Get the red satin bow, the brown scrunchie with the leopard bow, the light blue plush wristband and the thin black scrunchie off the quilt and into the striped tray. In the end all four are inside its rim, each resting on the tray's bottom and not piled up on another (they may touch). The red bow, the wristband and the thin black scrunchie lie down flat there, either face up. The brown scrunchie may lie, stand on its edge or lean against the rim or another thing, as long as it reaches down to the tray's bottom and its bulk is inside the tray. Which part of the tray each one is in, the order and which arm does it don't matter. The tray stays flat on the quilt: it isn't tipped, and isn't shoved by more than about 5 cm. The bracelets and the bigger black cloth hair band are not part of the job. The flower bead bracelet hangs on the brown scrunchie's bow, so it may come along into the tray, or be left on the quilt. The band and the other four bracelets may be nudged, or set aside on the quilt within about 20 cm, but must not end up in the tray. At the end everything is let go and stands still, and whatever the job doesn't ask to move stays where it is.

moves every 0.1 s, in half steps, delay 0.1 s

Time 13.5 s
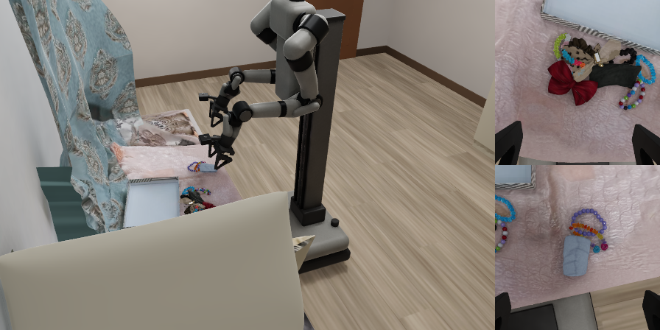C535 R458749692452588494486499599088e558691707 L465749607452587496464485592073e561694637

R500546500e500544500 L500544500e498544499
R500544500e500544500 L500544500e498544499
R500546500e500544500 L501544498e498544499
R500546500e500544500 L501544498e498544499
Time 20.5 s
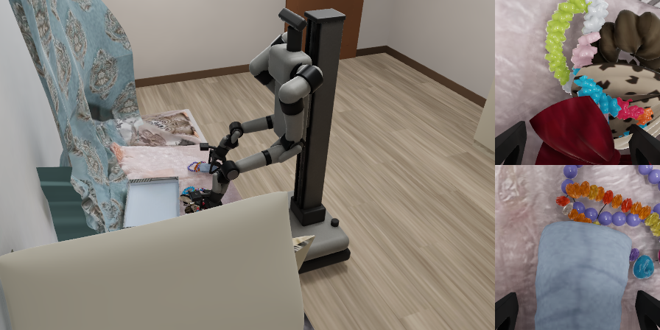C535 R453813692447585494487499599077e554738705 L452812604452588497464483592067e546738632

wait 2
R500502500500500500495 L500502500502500501495
R500502500500500500495 L500502500502500501495
R500502500500500500495 L500500500500500500495
R500502500500500500495 L499500502500500500495
R500502500500500500495 L499500502500500500495
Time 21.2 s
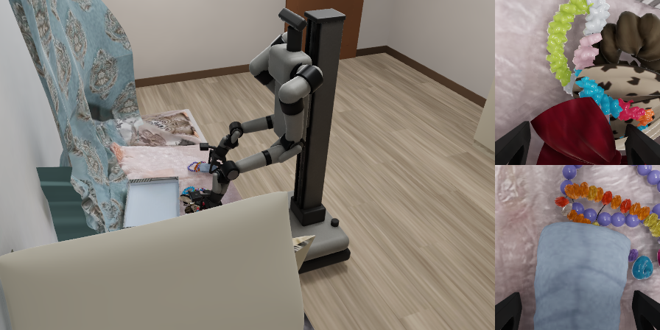C535 R453813692447585494487499599071e554738705 L452812604452588497464483592060e546738632

R500502500500500500495 L500502500500500500495
R500502500500500500495 L500502500500500500495
R500502500500500500495 L500502500500500500495
R500502500500500500495 L500502500500500500495
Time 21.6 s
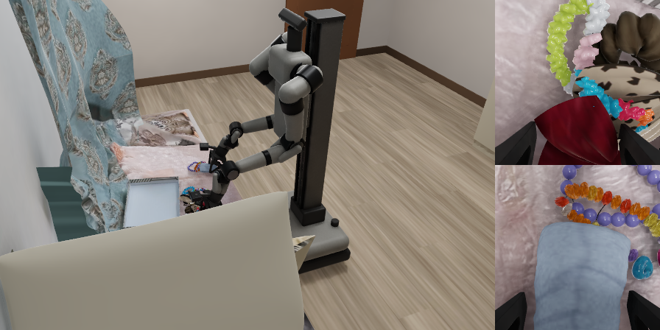C535 R453813692447585494487499599066e554738705 L452812604452588497464483592053e546738632

R500502500500500500495 L500502500500500500495
R500502500500500500495 L500502500500500500495
R501502498500500500495 L500502500500500500495
R500502500500500500495
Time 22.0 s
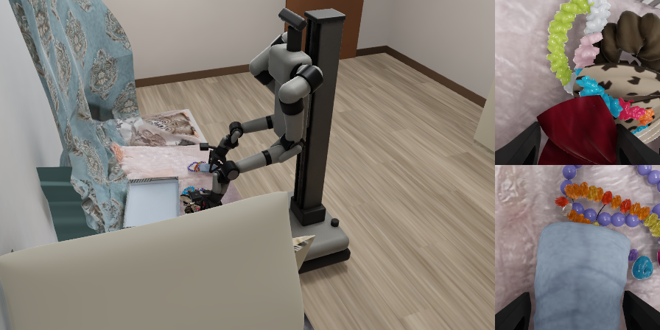C535 R453813692447585494487499599060e554738705 L452812604452588497464483592048e546738632

R500502500500500500495
R501502498500500500495
R500502500500500500495
R500502500500500500495
